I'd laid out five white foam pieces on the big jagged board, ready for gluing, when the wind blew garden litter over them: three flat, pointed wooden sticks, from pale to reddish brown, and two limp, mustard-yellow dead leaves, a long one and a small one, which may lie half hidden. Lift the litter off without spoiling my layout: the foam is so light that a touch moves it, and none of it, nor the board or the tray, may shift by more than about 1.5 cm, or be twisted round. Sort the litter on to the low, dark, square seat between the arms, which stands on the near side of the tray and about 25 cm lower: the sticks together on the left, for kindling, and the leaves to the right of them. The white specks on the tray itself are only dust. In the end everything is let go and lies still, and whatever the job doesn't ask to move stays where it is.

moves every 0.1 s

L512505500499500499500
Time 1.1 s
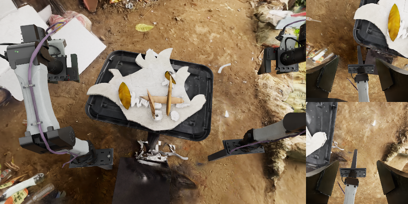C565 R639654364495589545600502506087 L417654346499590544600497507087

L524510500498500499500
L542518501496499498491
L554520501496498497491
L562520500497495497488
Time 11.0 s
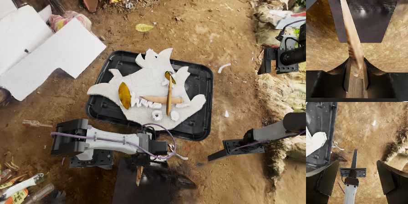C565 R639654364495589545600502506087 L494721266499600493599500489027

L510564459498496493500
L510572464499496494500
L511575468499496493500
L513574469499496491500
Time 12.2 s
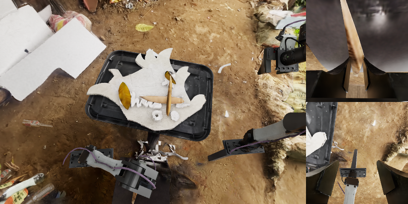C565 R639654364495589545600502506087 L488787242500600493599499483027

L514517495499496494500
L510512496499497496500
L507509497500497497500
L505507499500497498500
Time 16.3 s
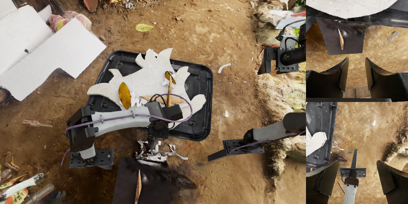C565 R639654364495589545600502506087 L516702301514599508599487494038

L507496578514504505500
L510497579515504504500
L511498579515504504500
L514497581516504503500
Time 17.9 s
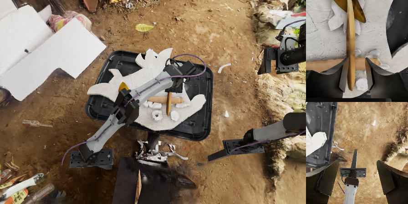C565 R639654364495589545600502506087 L537709368510589543599493490038

L489500507501500504500
L488500507501500504500
L489500508501500504500
L490500507501500503500
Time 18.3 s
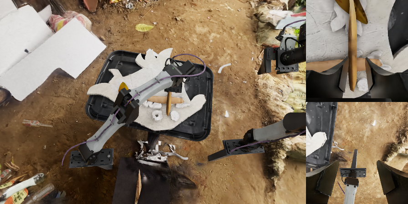C565 R639654364495589545600502506087 L535709369509589544599495490038

L493500505
L496500502
hold
L500500498
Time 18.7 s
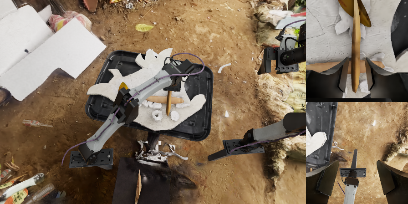C565 R639654364495589545600502506087 L534709370508589545599497490038

L500500498
L500500498
L500500498
L500500498
L500500498
L501499499
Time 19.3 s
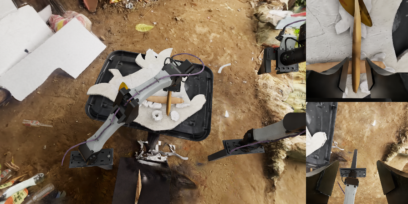C565 R639654364495589545600502506087 L534710370507589544599497490038

L501498499
L502496499
L502496500
L502500505
L501504511501501499500
L502508514
L502512516501502499500
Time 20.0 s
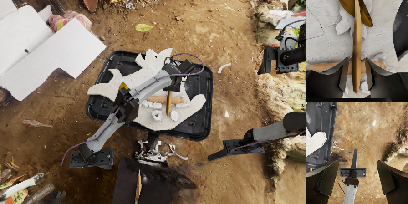C565 R639654364495589545600502506087 L533710370507589544599498489038

L502513513
L503512510
L506508508
L507506507
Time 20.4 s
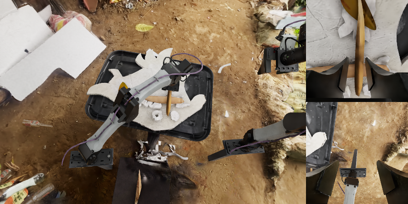C565 R639654364495589545600502506087 L532711372506590544599499488038

L507506507
L507506507
L506506506
L505503505
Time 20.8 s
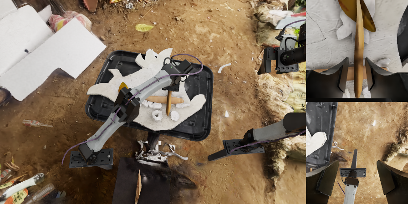C565 R639654364495589545600502506087 L533713373506590544599499488038

L504499504
L503498502
L503504500499501499500
L501509499498501501500
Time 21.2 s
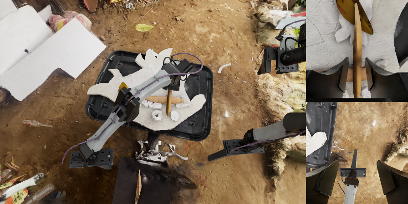C565 R639654364495589545600502506087 L534713374508589545599497488038

L500512499
L499512498498500502500
L498508497
L498506498
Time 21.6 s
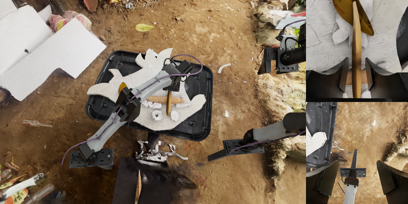C565 R639654364495589545600502506087 L534716374508590544599498487038

L498505498
L498505498
L497505497
L497505497
L497505497
L497505497
L497505497498500502495
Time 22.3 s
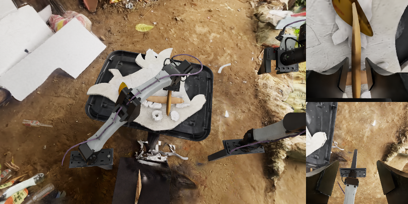C565 R639654364495589545600502506087 L534716374508589544599497487037

L497505497498500502495
L497504497498500502490
L497500497499500501490
L498496498499500501490
